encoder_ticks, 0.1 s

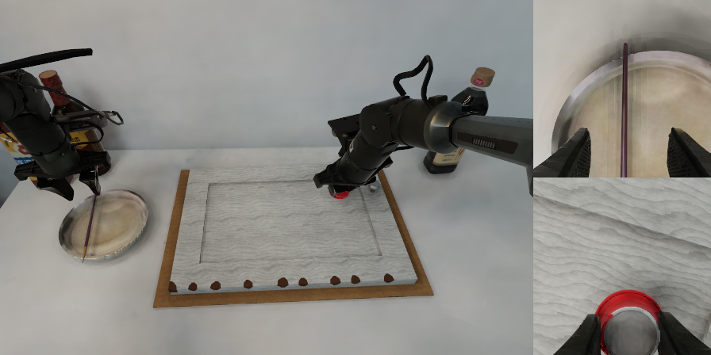R joints 21 118 -87 -2 41 2, 452 -126 66, 32 12 -94, 34 -94 0, 30. L joints 9 117 -93 -3 62 -2, 431 363 91, 11 1 -99, 21 -98 1, 40. Camera 17 15 540, 70 1 -72, -1 -100 -2
2285,3395,1063,2023,2517,2072,30,2154,3384,989,2010,2756,2031,40

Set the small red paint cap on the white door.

2300,3387,1079,2023,2508,2070,26,2154,3384,989,2010,2756,2031,39
